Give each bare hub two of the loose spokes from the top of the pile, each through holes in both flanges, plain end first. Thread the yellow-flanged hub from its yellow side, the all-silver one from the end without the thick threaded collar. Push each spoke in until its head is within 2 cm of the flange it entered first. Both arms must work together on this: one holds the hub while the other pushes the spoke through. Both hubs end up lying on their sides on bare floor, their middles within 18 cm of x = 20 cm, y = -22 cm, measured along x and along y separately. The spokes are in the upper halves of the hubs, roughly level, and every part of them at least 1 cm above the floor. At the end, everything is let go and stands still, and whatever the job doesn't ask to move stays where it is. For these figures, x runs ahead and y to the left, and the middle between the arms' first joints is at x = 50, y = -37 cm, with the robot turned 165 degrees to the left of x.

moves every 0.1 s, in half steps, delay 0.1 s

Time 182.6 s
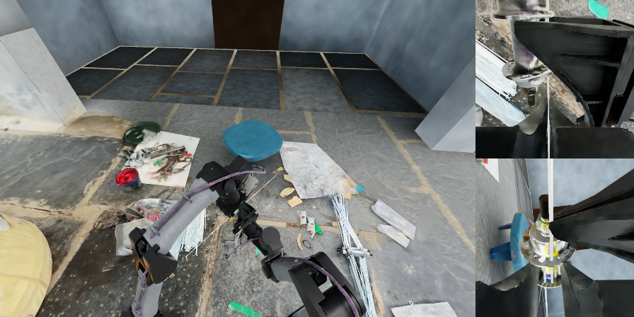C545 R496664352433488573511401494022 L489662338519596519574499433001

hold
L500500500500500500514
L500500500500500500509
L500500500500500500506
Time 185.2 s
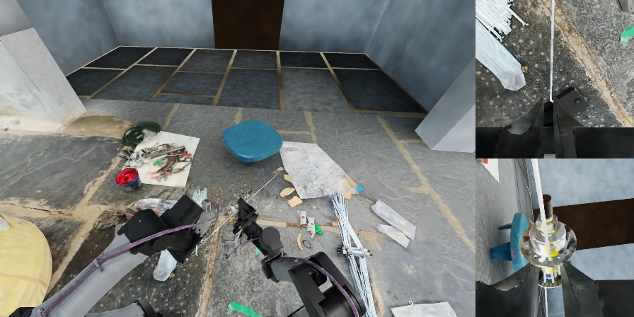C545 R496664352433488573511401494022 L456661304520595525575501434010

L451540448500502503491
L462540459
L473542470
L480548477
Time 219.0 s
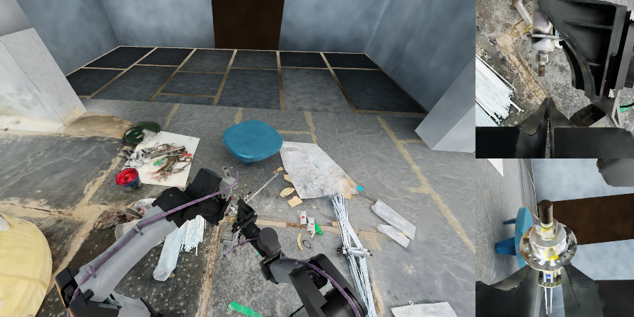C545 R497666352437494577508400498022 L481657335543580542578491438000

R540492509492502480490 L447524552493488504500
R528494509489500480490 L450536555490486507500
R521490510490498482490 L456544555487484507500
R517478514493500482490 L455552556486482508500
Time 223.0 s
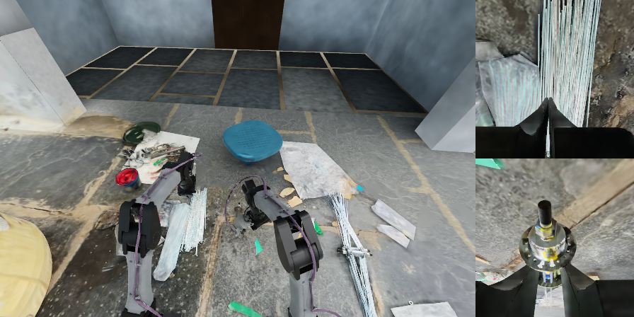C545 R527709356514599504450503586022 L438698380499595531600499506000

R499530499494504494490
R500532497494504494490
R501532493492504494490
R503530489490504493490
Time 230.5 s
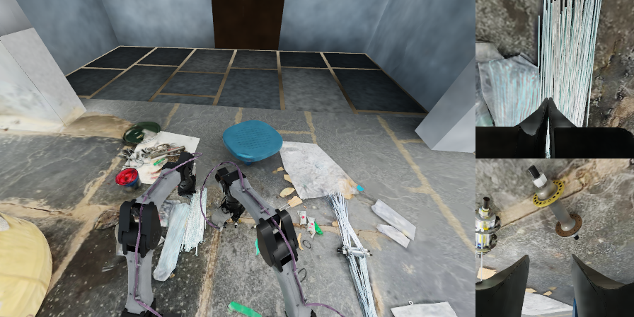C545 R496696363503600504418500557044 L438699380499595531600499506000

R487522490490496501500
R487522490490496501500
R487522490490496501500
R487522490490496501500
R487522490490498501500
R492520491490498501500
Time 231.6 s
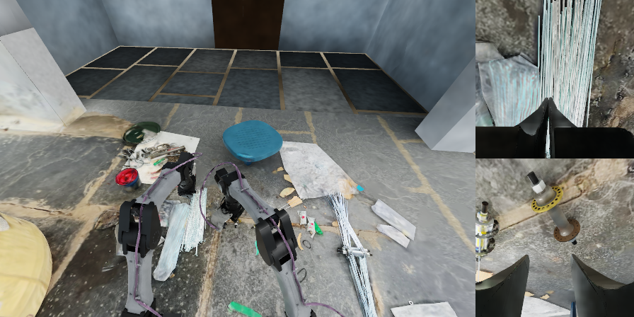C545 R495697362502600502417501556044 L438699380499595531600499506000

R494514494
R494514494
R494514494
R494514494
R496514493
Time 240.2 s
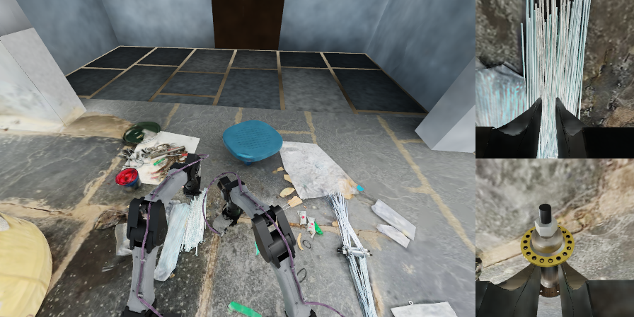C545 R494711363494600500417495556017 L443704383498596529600500507014

R496410499531506540490 L530530516
R496420496530506538490 L514528511
R496428493527506538490 L507534499
R494430491527506538490 L506532492
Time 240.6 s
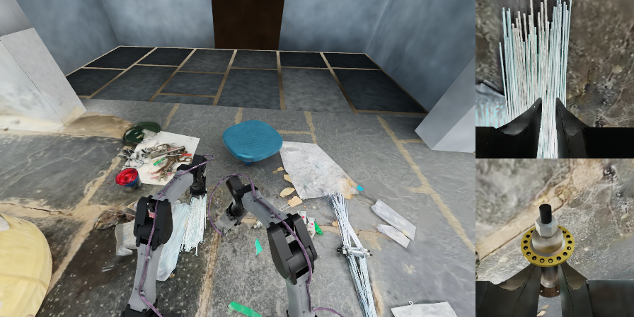C545 R494702363475595516422470555017 L448709387498594533600499508014

R493428490528506540490 L506522489
R494426489530508541490 L507512493
R494426489528508543490 L507508496
R494430489527508541490 L507508496
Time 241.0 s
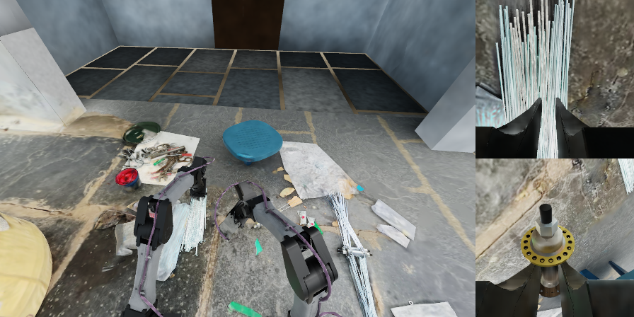C545 R494696361457585531432447550017 L447711386498595532600499509014

R494434489524508538490 L507508496
R494436486525506540490 L507508496
R494434486527506541490 L507508496
R496432484528506543490 L507508496
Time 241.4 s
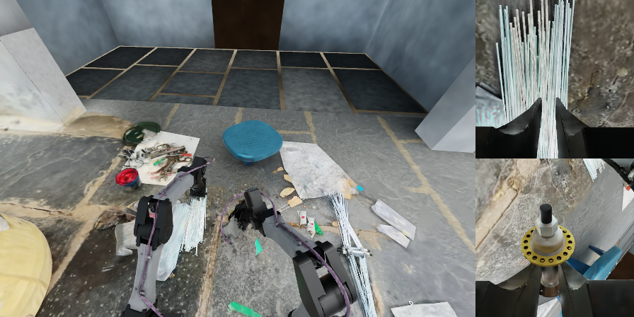C545 R494690360443569544445428542017 L447711386498595532600499509014

R497432483525506543490 L507508496
R497434483525506543490 L507506496
R497434483524506541490 L506504497
R499436482522506540490 L503502497
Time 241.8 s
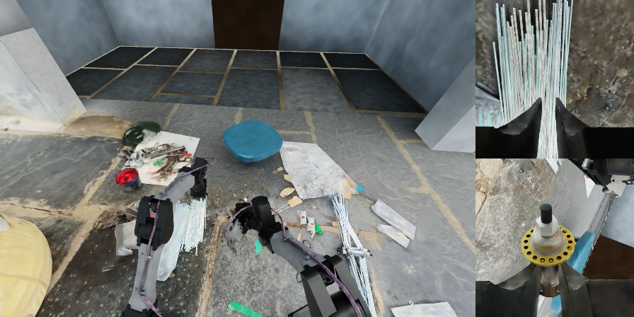C545 R494683358433548556462412530017 L448712386498595531600500509014

R500436483523506537490
R501432482524506538490
R503434483523506537490
R503444486515506530490
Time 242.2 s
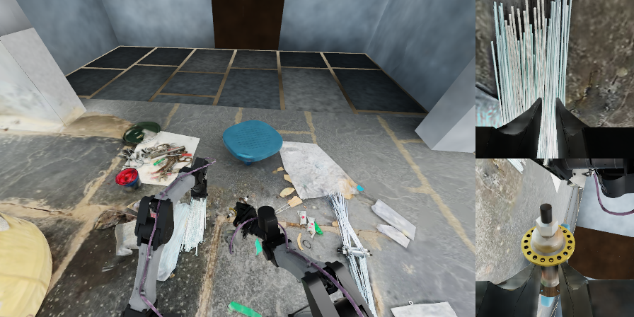C545 R494676356427526563480404517017 L448712386497595531600500509014

R501450490511504523490
R500448492510504518490
R499442493513504516490
R500440494513504516490
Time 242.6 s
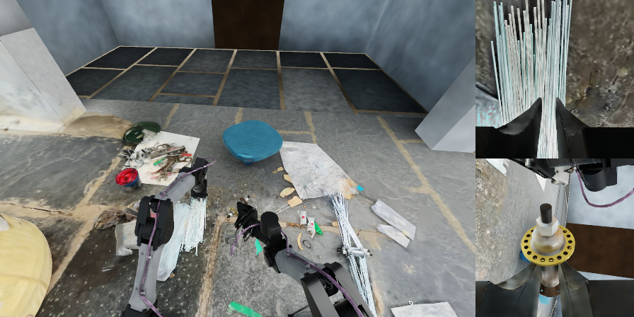C545 R495673354426517565489402513017 L448712386497595531600500509014

R501442496514504514490
R501444496514504514490
R500446494513504516490
R501450496511504514490
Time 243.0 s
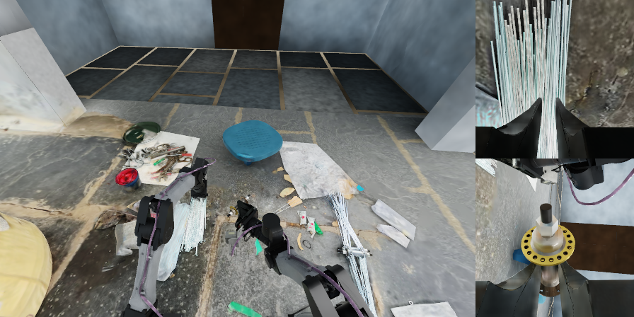C545 R495670354426512566493401510017 L448712386497595531600500509014

R500456497508504511490
R500460497508504509490
R500460497508504509490
R500460497508504509490
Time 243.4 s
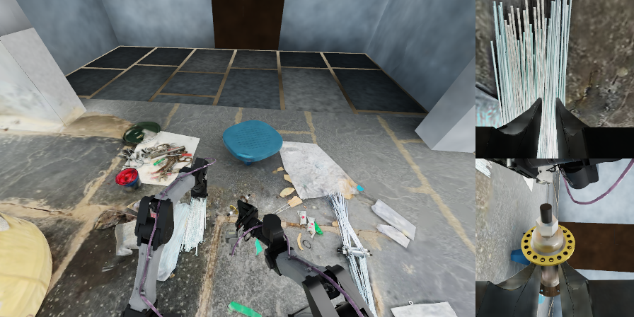C545 R495669353426510566495401509017 L448712386497595531600500509014

R500460497508504509490
R499460499510504507490
R499460499510504507490
R499460499510504507490
R499460499510504507490
R499460499510504507490
R499466499507502507490
R500478500504502504490
R500488500
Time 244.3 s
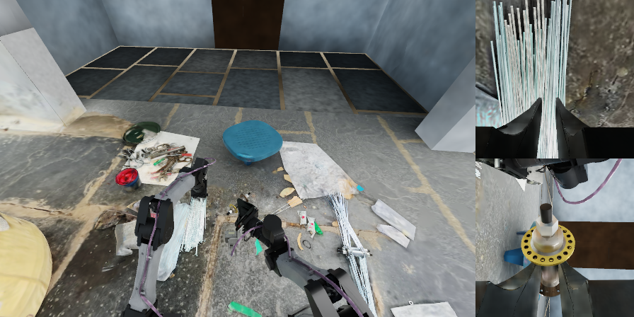C545 R495665353426506567497400506017 L448712386497595531600500509014

R499490501
R499492501
R499492501
R499492501
R499492501
R499492501
R499492501
R499494501
R499494501
R499494501
R499494501
R499494501
R499494501 L501506499
R499494501 L503510500499500499500
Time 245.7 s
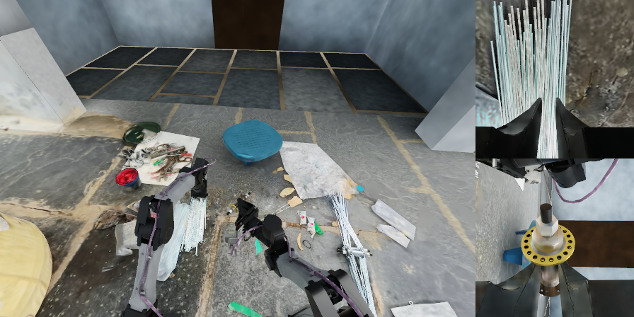C545 R495665353426505567498400506017 L448712386497595531600500509014

R499494501 L506514497497502497500
R499494501 L507518499
R499494501 L508524497497502494500
R500496503 L509528494496502493500
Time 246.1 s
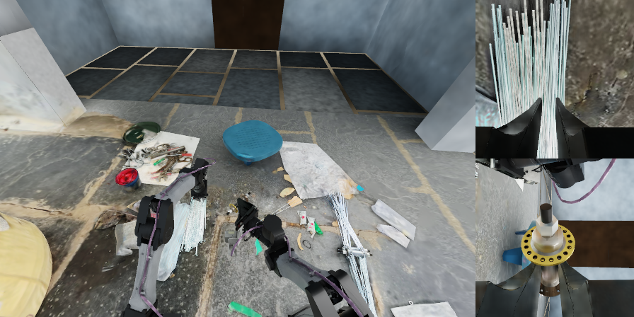C545 R495665353426505567498400505017 L449713386498595532600500509014

R500496503 L507524493494502494500
R500496503 L506518494496502496500
R500496503 L504514496
R500496503 L504512496
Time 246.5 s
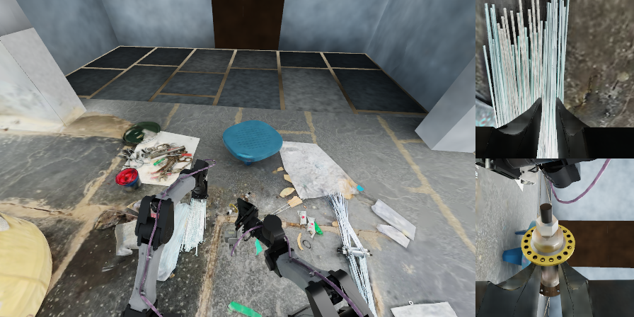C545 R495665353426505567498400505017 L449715386499595532600499508014

R500496503 L504510496
R500496503 L504510496
R500496503 L504508496
R500496503 L504508496
R500496503 L504506499
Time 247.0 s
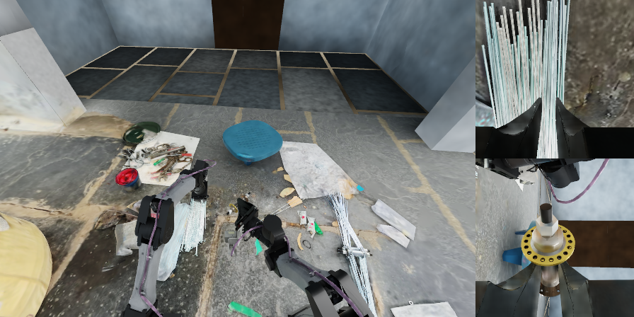C545 R495665353426505567498400505017 L449715386499595532600499508014

R500496503 L504508499
R500496503 L504506499
R500496503 L504506499
R500496503 L504506499
R500496503 L504508499
L504508499
L504506499
L504506499
L504506499
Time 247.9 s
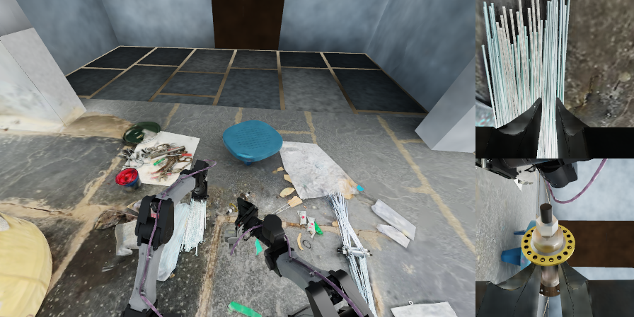C545 R495664353426505567498400505017 L449715386499595532600498508014

L504508499
L504506499
L504506499
L504506499
L503506497
L503508497
L503506497
L501506499497500497486
L501506499499500499486
L501506499
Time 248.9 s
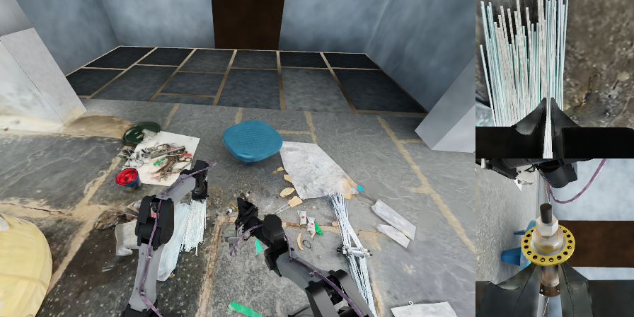C545 R495664353426505567498400505017 L449715386499595532600498508002

L501506499
L501506499
L501506499
L501506499
L501506499
L501506499
L501506499
L501506499
L501506499
L500506497
L500506497
L500506497
L499506496
L500506497
L500506497
L500506497
L500506497
L500506497
L500506497
L500506497
L500506497
L500506497
L500504497
L499506499
L499504499
L499488499
L500472497
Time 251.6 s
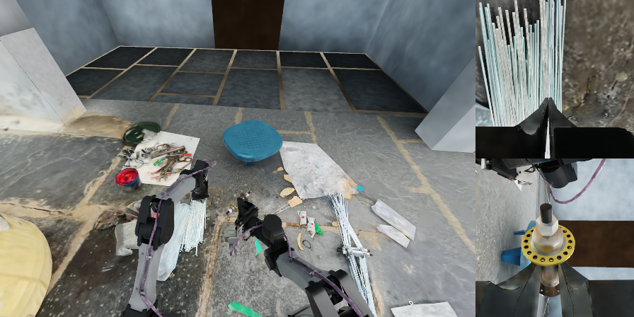C545 R495664353426505567498400505017 L450716386500595532600497508000

L493460496
L487450501
L479450507507500501514
L473450507510500504508
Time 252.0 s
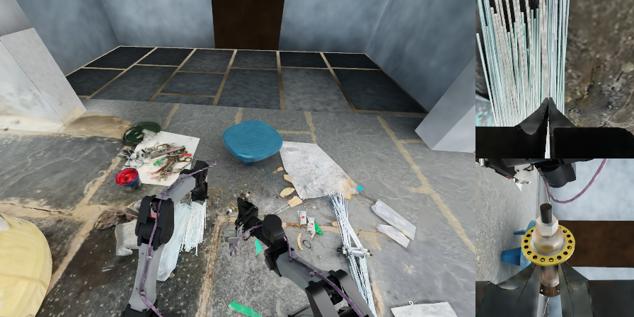C545 R495664353426505567498400505017 L449716383500596527600498508001

L475450506511500506505
L475456506511500506500
L477462508510500504500
L477466508510500504500
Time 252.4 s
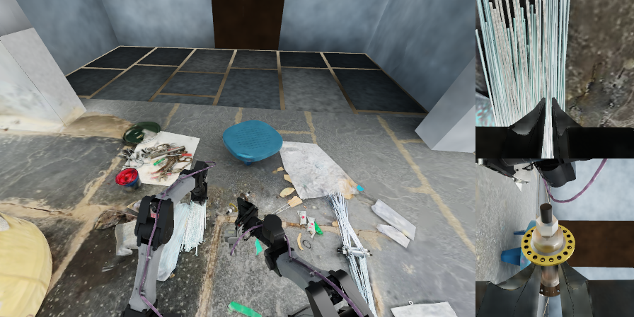C545 R495664353426505567498400505017 L449716382500596527600498508006

L477472508510500504500
L477476508510500504500
L477482508508500506500
L477482508507500504500
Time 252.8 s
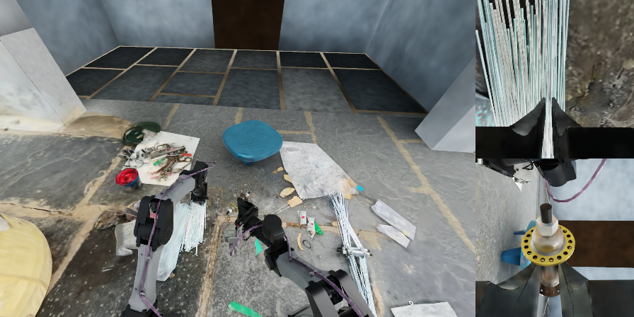C545 R495664353426505567498400505017 L449716382500596528600498507006

L477480506507500504500
L477480506506500506500
L477482506506500506500
L477480506506500506500
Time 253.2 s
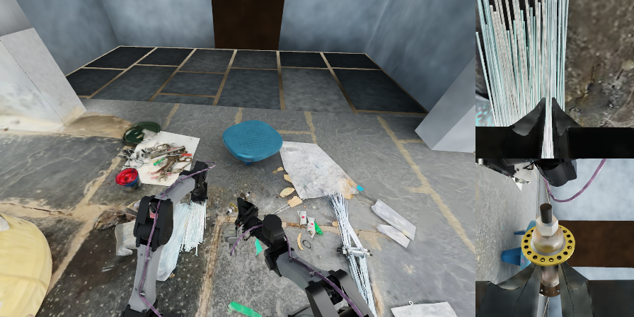C545 R495664353426505567498400505017 L449716383500596529600498507006

L477480506506500506500
L477482506506500506500
L477480506506500506500
L480486506506500506494
L484490504506500506494
L484490501504498504500
L484490501
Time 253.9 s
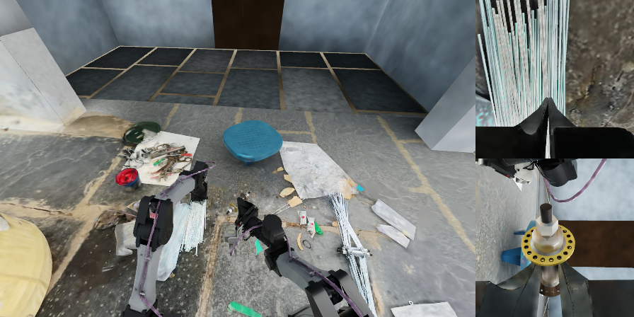C545 R495664353426505567498400505017 L449716383500595530600498507000

L483490500
L484490501
L483490500
L483490500
L483490500
L483490500
L483446500
L483404500
L482410507506500503514
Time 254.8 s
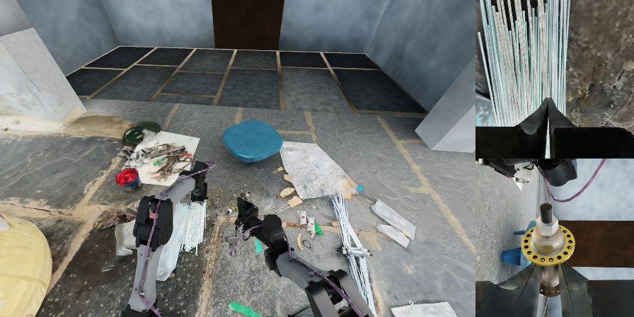C545 R495664353426505567498400505017 L448715381499597526600499507000

L484422535520500500508
L484448532520500500505
L484460530520498500500
L483466523516498501500
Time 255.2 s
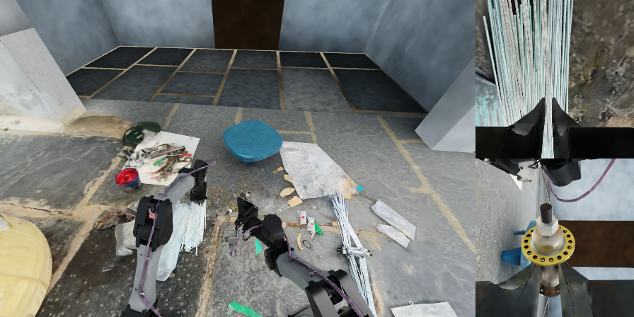C545 R495664353426505567498400505017 L448713381499597525600499507006

L480466511511498503500
L480466514511498503500
L480470514511498503500
L482472515513498501500
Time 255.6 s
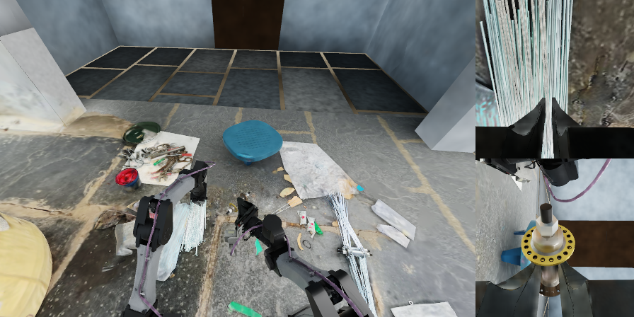C545 R495664353426505567498400505017 L448715381499597526600499507006

L480474514511498503500
L480472514511498503500
L480470514510498501500
L480470511508498503500
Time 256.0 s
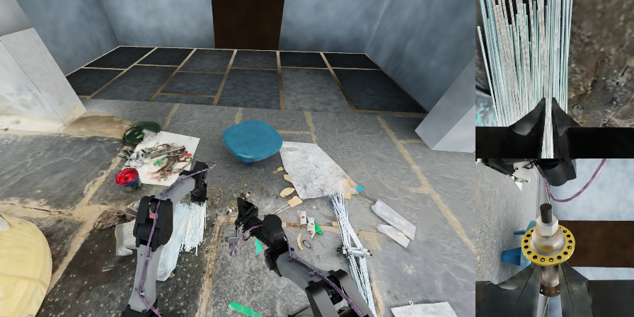C545 R495664353426505567498400505017 L449716382499596528600499507006

L480470508508498503500
L479470510508498503500
L479470510508498503500
L480470508508498503500
L480470508508498503500
L480470508508498503500
L480440508508498503500
L480410508507498504500
L480410511508498503500
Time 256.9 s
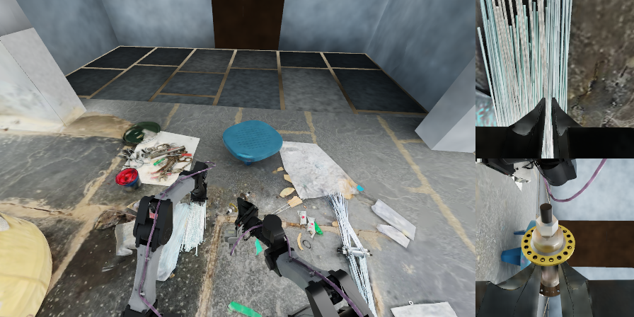C545 R495664353426505567498400505017 L448715380499597525600499507006

L486414534520498500500
L486424537521498499500
L486428534520498500500
L486428534520498500500
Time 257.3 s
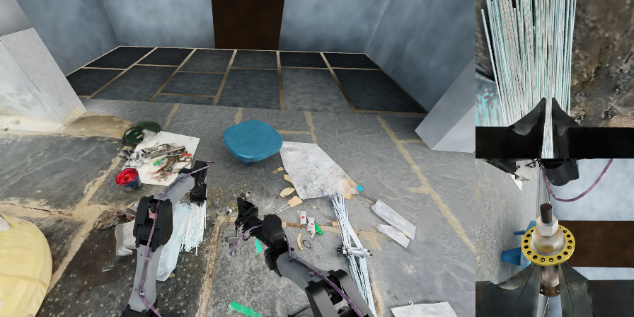C545 R495664353426505567498400505017 L448713379498597523600500507006

L486428534520498500500
L486430531520498500500
L486430531520498500500
L484436527517500500500
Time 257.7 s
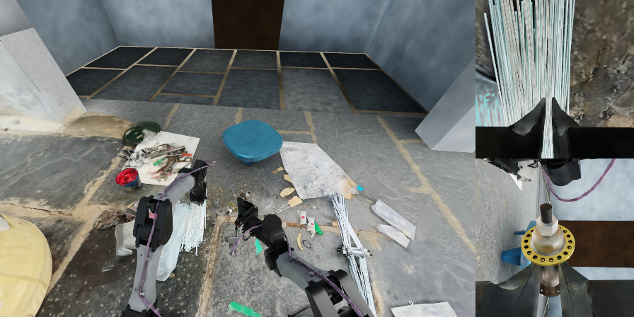C545 R495664353426505567498400505017 L448712380498597524600500507006

L486438525517500500500
L486438525517500500500
L487440524517500500500
L489440523517500500500
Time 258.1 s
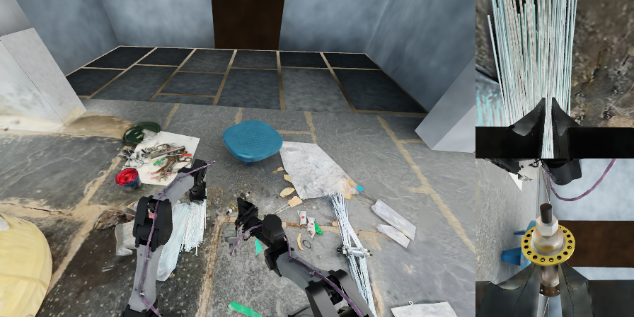C545 R495664353426505567498400505017 L447712380498597524600500508006

L489440523516500501500
L489440523516500501500
L489440523517500500500
L489440523516500501500
L487442521516500501500
L489442523516500501500
L489442523516500501500
L489442523516500501500
L487442521516500501500
L489442520516500501500
L489444520516500501500
L487444521516500501500
L491444528516500501500
L494444534516500501500
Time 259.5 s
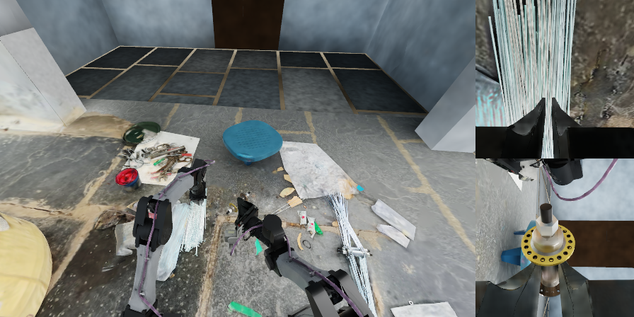C545 R495664353426505567498400505017 L448712380498597524600500508006

L497444537516500501500
L498458535513500501505
L498472530508500503505
L500482528506500503500
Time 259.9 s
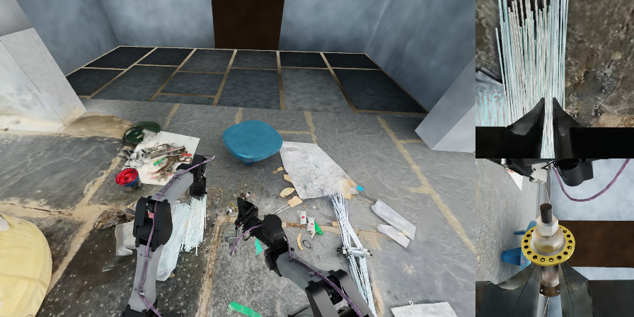C545 R495664353426505567498400505017 L448706384499596529600498507009

L497486523
L496484518506498503500
L494480514507498504500
L494478514508500503500
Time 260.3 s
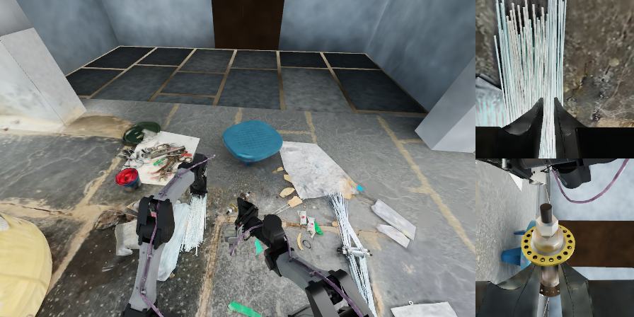C545 R495664353426505567498400505017 L449707386499596528600499507011

L491478514508498503500
L491478514507498501500
L493478513506498503500
L494478514508500503500
L494480514508500503500
L494480514508500503500
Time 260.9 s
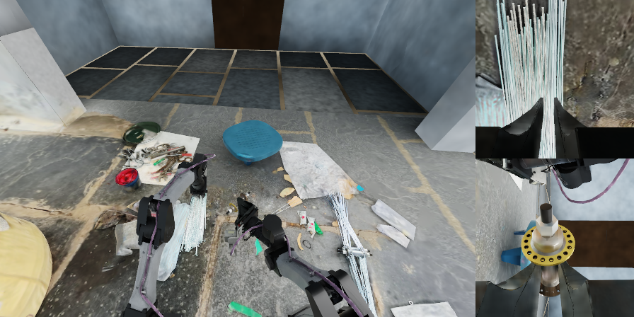C545 R495664353426505567498400505017 L449707386499596528600499508011

L493480513506498503500
L493482513506498503500
L493480513506498503500
L493482513506500503500
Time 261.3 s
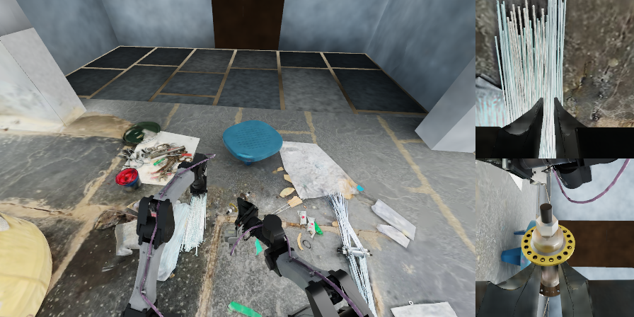C545 R495664353426505567498400505017 L449707386499596528600499508011

L493482513508500503500
L493482513508500503500
L493482510506498503500
L493482507
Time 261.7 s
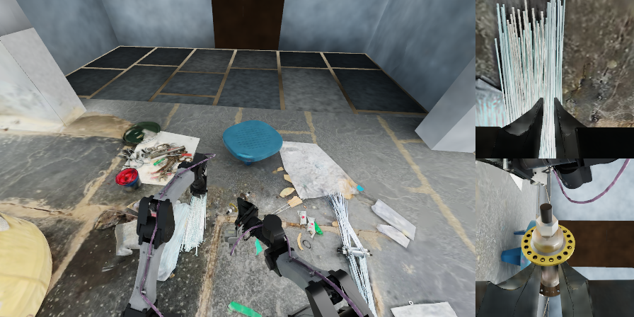C545 R495664353426505567498400505017 L449707387499596529600499507011

L491482508506498503500
L491482511506498503500
L491482511506498503500
L494482511506500503500
L494482511506500503500
L494482511506500503500
L493482513507498501500
L493482513506498503500
L493482510506500503500
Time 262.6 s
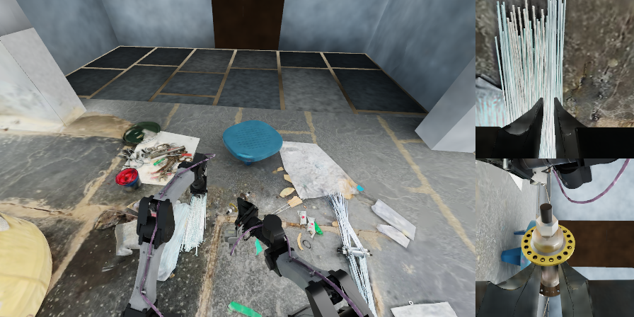C545 R495664353426505567498400505017 L449707386499596528600499507011

L494482511506500503500
L494486508506500503500
L494486508506500503500
L499496496506498503500
L501502484506498503500
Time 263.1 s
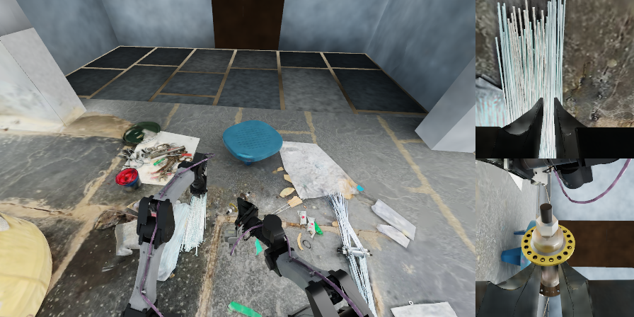C545 R495664353426505567498400505017 L449706387499596529600499508011

L500506472
L500492477
L504472493511498500500
L504464501514498500500
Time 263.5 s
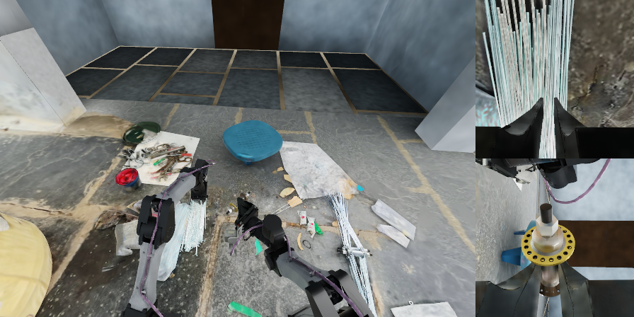C545 R495664353426505567498400505017 L448715383498597525600500508011

L501464501511498500500
L501468501510498501500
L501472501510498501500
L501478501510498501500
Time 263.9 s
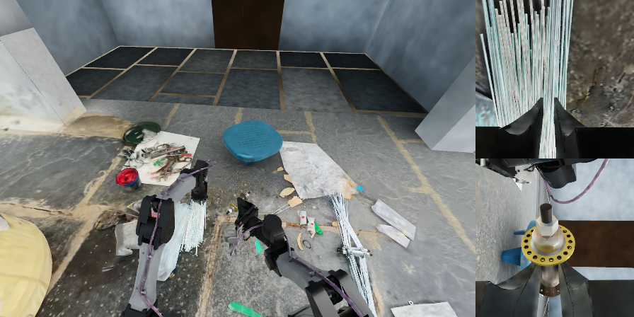C545 R495664353426505567498400505017 L449716383498596527600500509011

L501478499508500500500
L501478496507500501500
L500478494
L500478494
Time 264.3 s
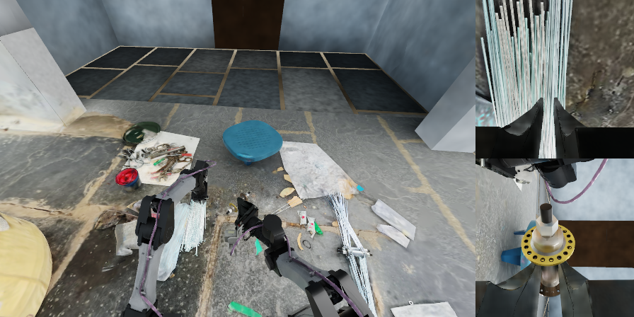C545 R495664353426505567498400505017 L449716384498596529600499509011

L500478494
L500478494
L500478494
L500478497
L501478501
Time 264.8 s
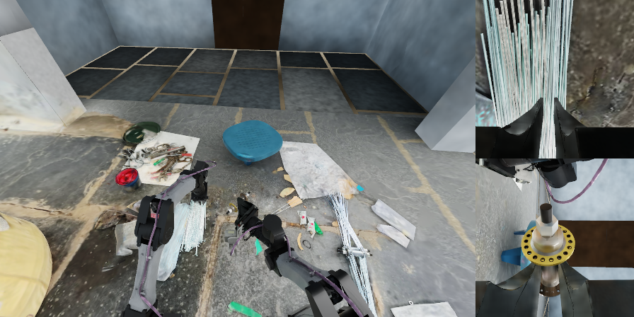C545 R495664353426505567498400505017 L449715383497596529600500509011

L501480504
L500482503
L500482503
L501480504
L501480507
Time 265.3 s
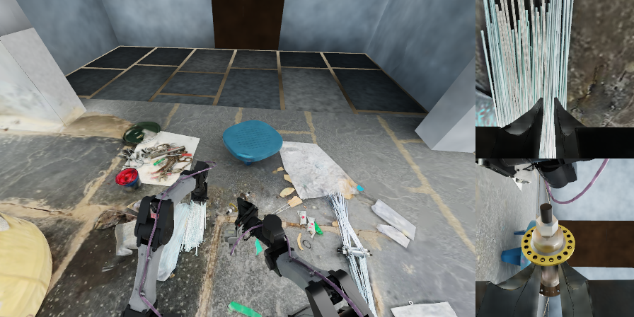C545 R495664353426505567498400505017 L449715383497596529600501509011

L501480507
L501480507
L501480507
L501480507
L501482507
L501486504
L501490504
L501492504
